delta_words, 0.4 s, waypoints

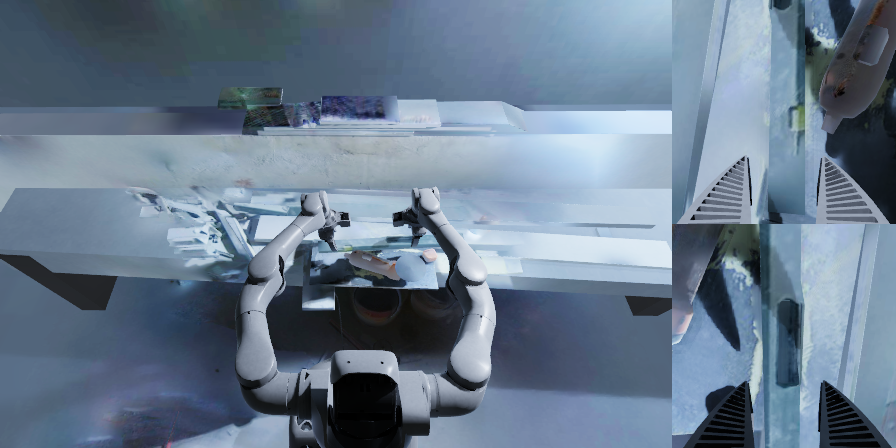R 288 1347 827, 4 99 16, -5 -16 99, 75. L -34 1347 811, 17 98 14, 5 13 -99, 76. Camera 1451, -2 83 55, 100 2 0

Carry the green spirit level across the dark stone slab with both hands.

R left 2 down 30 tipaway 0 open 1 L left 1 down 29 away 1 tipaway 0 open 1
